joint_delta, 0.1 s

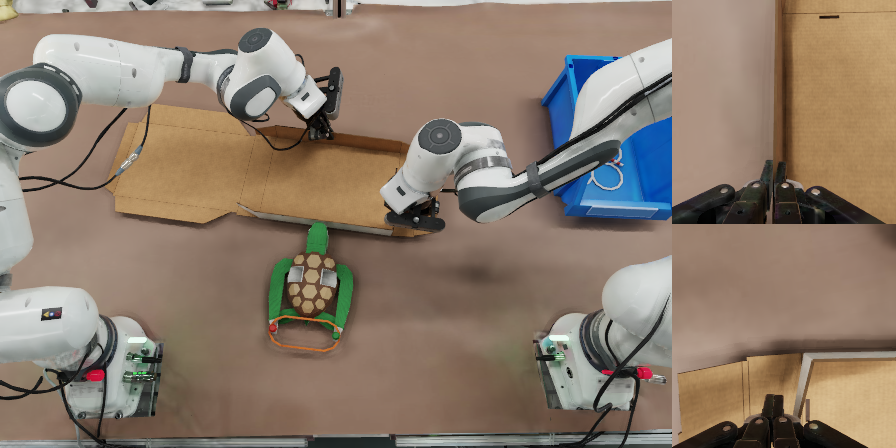R joints -27 47 73 -136 -66 130 -76, 301 -149 48, -1 2 -100, 15 99 1, 1. L joints 6 58 -51 -98 37 149 44, 530 39 45, -5 -37 -93, -99 13 0, 3. Camera -96 21 1036, 36 0 -93, -1 -100 0

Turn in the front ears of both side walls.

R512500494503494495504499 L499500500501498500500497
